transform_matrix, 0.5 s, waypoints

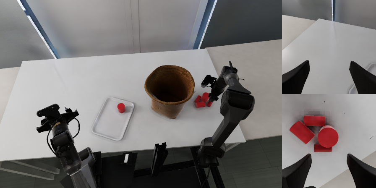R 327 -426 84, 3 -3 -100, 79 -61 4, 72. L 172 393 280, 75 44 -50, 46 -88 -10, 79. Camera -182 21 972, 53 -1 -85, -6 -100 -2
right matrix: 0.614 0.789 0.027 0.327 0.789 -0.614 -0.025 -0.426 -0.003 0.037 -0.999 0.084; gripper: 0.072
left matrix: 0.484 0.458 0.746 0.172 0.157 -0.884 0.440 0.393 0.861 -0.096 -0.500 0.280; gripper: 0.079

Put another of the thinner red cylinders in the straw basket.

right matrix: 0.615 0.788 -0.018 0.314 0.788 -0.615 0.003 -0.424 -0.008 -0.016 -1.000 0.075; gripper: 0.073
left matrix: 0.486 0.457 0.745 0.172 0.156 -0.884 0.441 0.393 0.860 -0.098 -0.501 0.280; gripper: 0.080
